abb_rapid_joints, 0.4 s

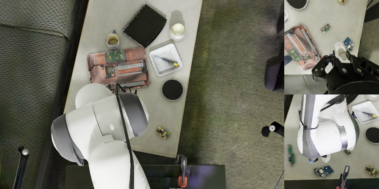R joints 21 63 1 -129 5 193 -60, 374 147 97, 0 0 -100, -97 25 0, 50. Camera 265 20 1470, 15 0 -99, 0 -100 0
MoveAbsJ [20.6,62.6,1.3,-129.2,4.8,193.1,-60.4], vmax, fine, tool0;
g_MoveTo 49.7;

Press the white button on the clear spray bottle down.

MoveAbsJ [20.5,61.1,1.4,-130.5,5.0,192.8,-60.2], vmax, fine, tool0;
g_MoveTo 50.0;
